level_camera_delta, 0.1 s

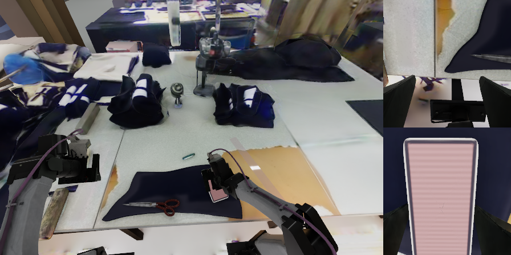R 111 785 346, -19 81 55, 96 2 29, 84. L -418 602 285, -4 88 47, 100 1 8, 84. Camera 853, 0 73 68, 100 1 0

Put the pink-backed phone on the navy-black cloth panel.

R503527508502504499476 L500500500500500500501
